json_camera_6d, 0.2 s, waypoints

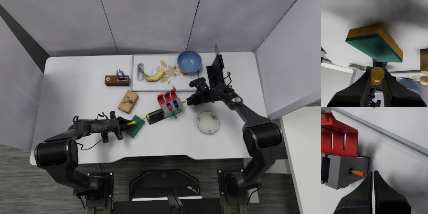R 144 -34 983, -52 11 85, 77 -36 52, 0. L -149 83 951, 76 0 65, -38 -82 44, 15. Camera 998, 0 -30 -95
{"right": {"position": [0.144, -0.034, 0.983], "rotation": [-0.361, -0.927, -0.101, 0.774, -0.358, 0.522], "gripper": 0.000}, "left": {"position": [-0.149, 0.083, 0.951], "rotation": [-0.532, 0.579, 0.618, -0.377, -0.815, 0.440], "gripper": 0.015}}

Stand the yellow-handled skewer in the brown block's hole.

{"right": {"position": [0.144, -0.035, 0.983], "rotation": [-0.361, -0.927, -0.102, 0.774, -0.359, 0.522], "gripper": 0.000}, "left": {"position": [-0.200, 0.102, 0.944], "rotation": [-0.560, 0.575, 0.597, -0.380, -0.818, 0.431], "gripper": 0.000}}
